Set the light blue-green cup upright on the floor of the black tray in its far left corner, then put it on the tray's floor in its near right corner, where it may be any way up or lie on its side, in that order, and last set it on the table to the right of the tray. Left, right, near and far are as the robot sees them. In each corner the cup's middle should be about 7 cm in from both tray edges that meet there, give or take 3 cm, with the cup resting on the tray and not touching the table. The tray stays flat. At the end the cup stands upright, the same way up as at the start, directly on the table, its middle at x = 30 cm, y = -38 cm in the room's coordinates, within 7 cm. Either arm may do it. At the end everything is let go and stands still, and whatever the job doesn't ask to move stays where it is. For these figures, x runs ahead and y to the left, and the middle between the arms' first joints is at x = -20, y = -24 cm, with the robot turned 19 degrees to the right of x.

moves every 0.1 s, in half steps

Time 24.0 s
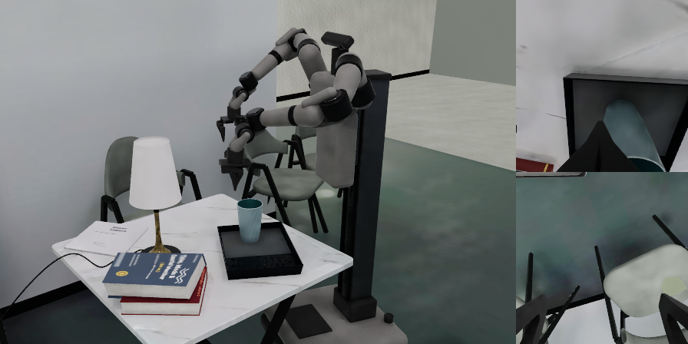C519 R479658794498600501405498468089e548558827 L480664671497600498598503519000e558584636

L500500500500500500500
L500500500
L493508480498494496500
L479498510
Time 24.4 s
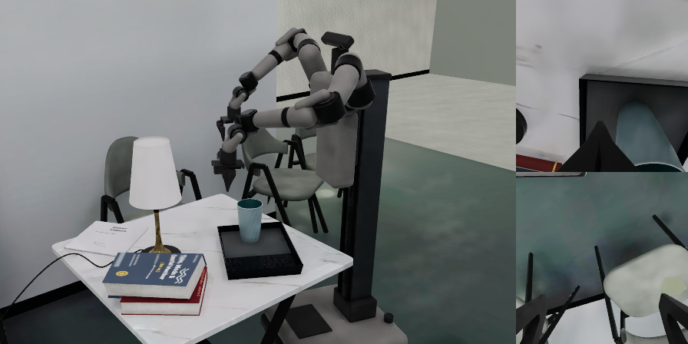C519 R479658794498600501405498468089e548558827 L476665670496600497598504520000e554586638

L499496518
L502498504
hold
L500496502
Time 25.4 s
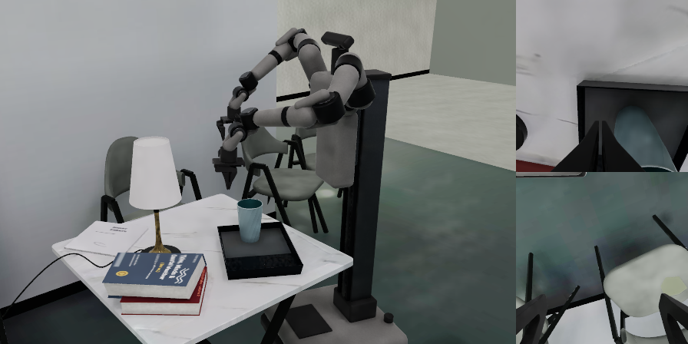C519 R479658794498600501405498468089e548558827 L478664672497600498598503519007e555585638

L539480463500496500525
L558482444500496500516
L577492422498494500522
L584498418498496502515
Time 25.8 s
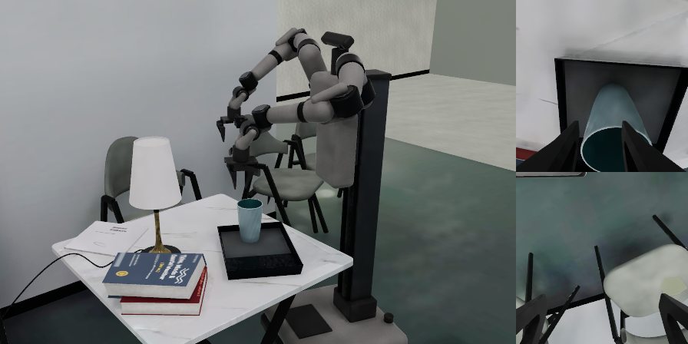C519 R479658794498600501405498468089e548558827 L490660662497600499598503521037e567579633

L581502428498496500513
L570504439498494498506
L547504460
L532504474
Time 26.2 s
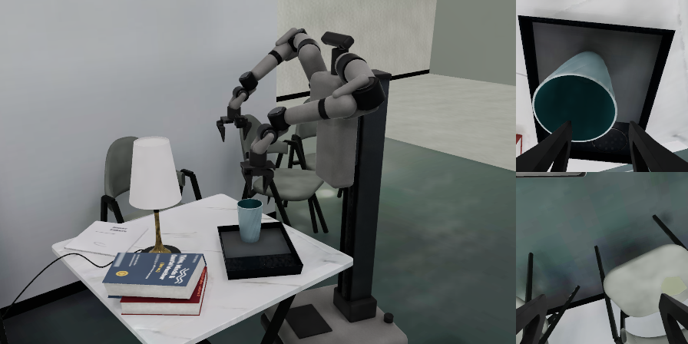C519 R479658794498600501405498468089e548558827 L502660651498600499597503524045e580574631

L515502487
L506504498
hold
L500504502
hold
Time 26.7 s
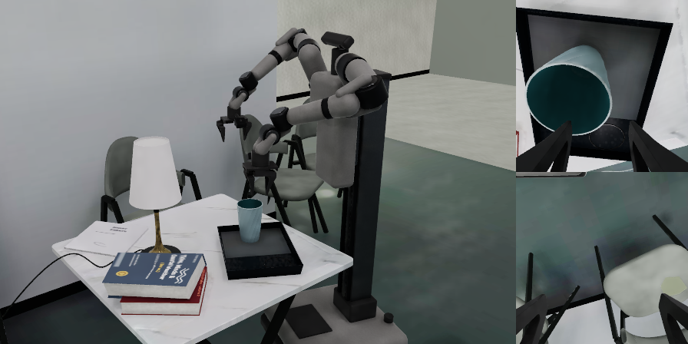C519 R479658794498600501405498468089e548558827 L503660650498600498597503524045e582573631

hold
hold
hold
L504514504
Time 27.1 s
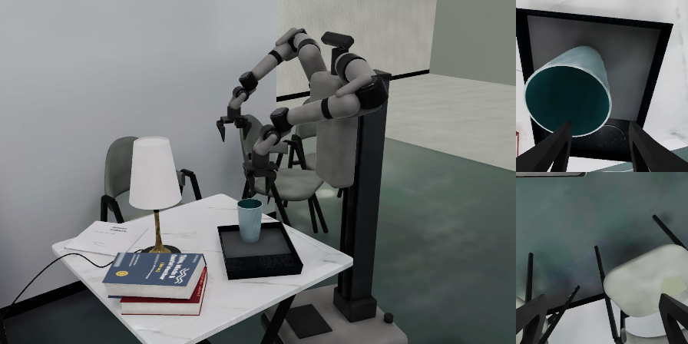C519 R479658794498600501405498468089e548558827 L503661650497600498597503524045e582573631

L508528505
L508534505
L506536506
L502534500
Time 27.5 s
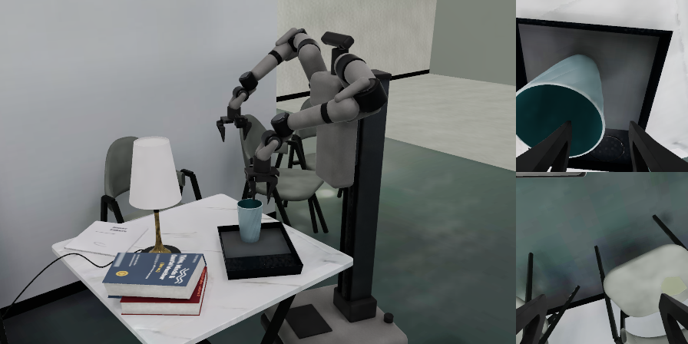C519 R479658794498600501405498468089e548558827 L504666652497600499597503523045e581576631

L502532496
L502532496
L502532498
L502530498
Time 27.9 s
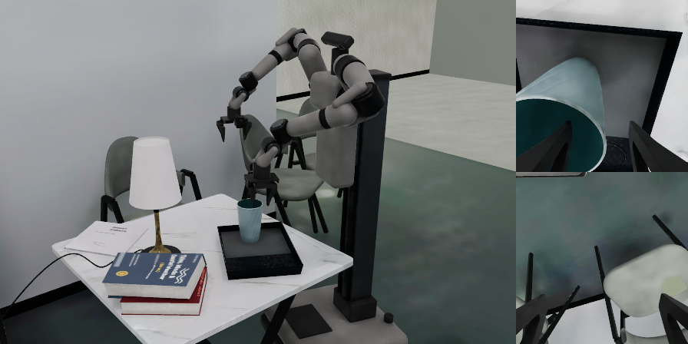C519 R479658794498600501405498468089e548558827 L504672652497600499597503523045e580578630

L504528498
L502518498
L500508496
L500504498
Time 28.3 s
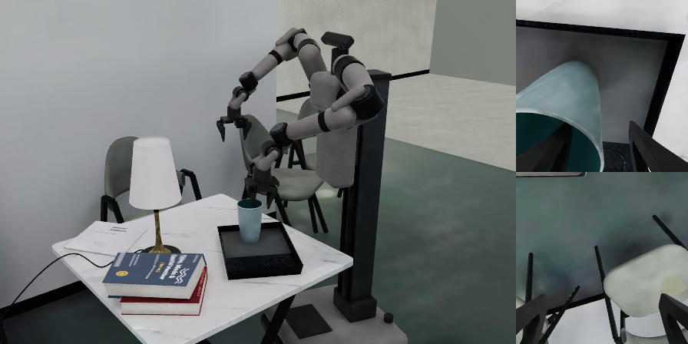C519 R479658794498600501405498468089e548558827 L504674652497600499597503523045e579580630

L500504496
L500504496
L500504496
hold
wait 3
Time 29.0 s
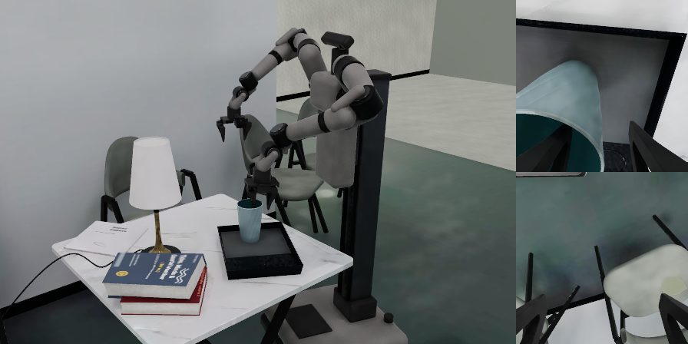C519 R479658794498600501405498468089e548558827 L504674652497600499597503523045e579580630

L500500498500500500460
L500500500500500500460
L500500500500500500471
L500498500500500500491
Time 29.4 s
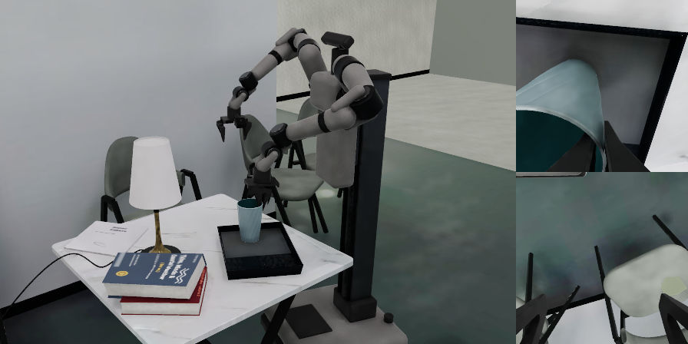C519 R479658794498600501405498468089e548558827 L504675652497600499597503523006e579580630

L500500500502500500495
L500498500502500500495
L502502500500500500495
L500484502
L496466504
L471444520
L440428534500502502495
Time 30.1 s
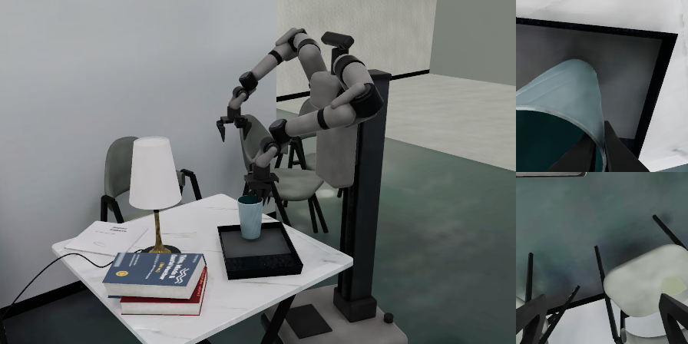C519 R479658794498600501405498468089e548558827 L502669654499600499597501524006e576579631

L400446563500508504495
L387474578500508502495
L384492587500508502495
L384492591500508502495
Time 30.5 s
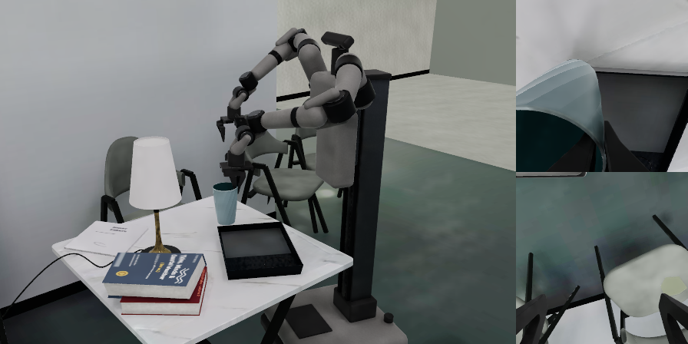C519 R479658794498600501405498468089e548558827 L481665668499600499598501520006e558585636

L390506584500508502495
L396518582502508502495
L430536559502508502495
L467554541502508500495
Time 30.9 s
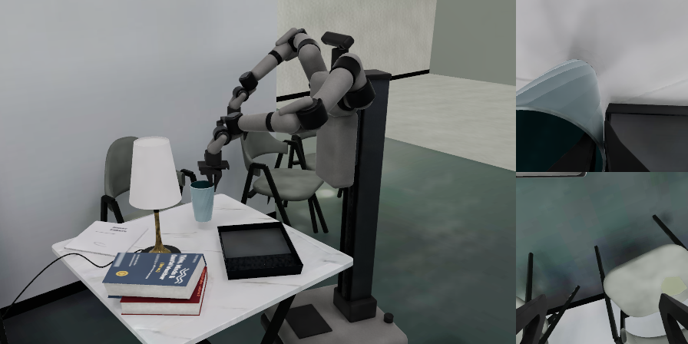C519 R479658794498600501405498468089e548558827 L463670680497600499599503516006e542593647

L489552517
L494538502500504500495
L496520502
L496512506
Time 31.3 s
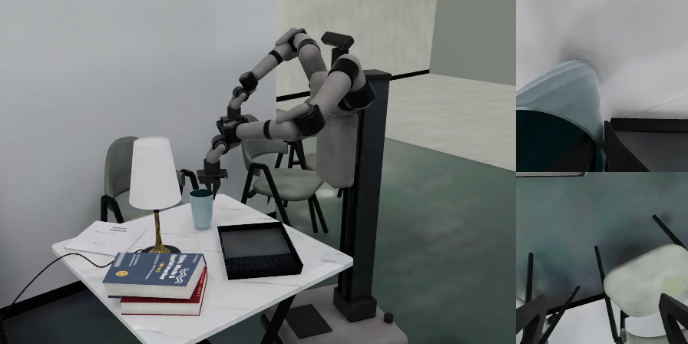C519 R479658794498600501405498468089e548558827 L463678680498600499599502515006e540598649

L496506504
L496502504
hold
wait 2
L498500500500502502540
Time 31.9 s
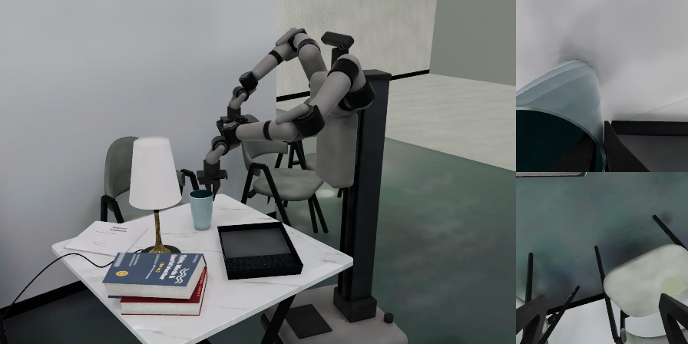C519 R479658794498600501405498468089e548558827 L462678681498600499599502515010e540598649

L498498502500502502540
L500500500500502500531
L502500500500500500511
hold
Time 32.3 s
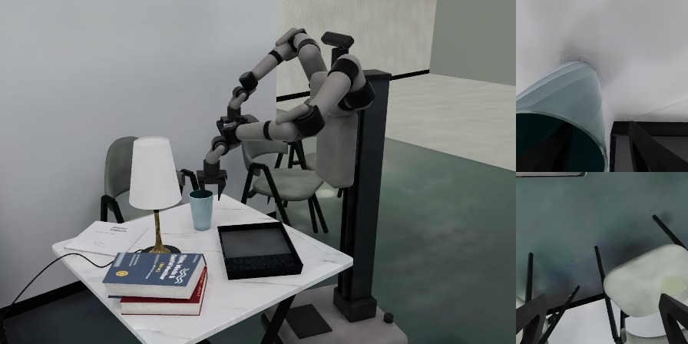C519 R479658794498600501405498468089e548558827 L462678681497600499599503514045e540598649

hold
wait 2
L500486498
L500472498
L502442496500500500540
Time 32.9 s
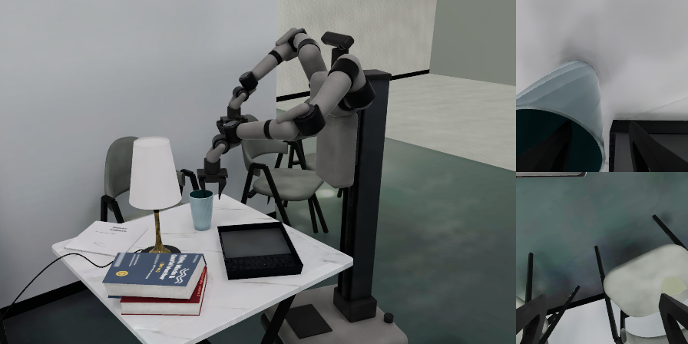C519 R479658794498600501405498468089e548558827 L463676681497600500599503513053e541596648

L502414498500500500540
L512412495498498500530
L526422498498498500511
L528446498
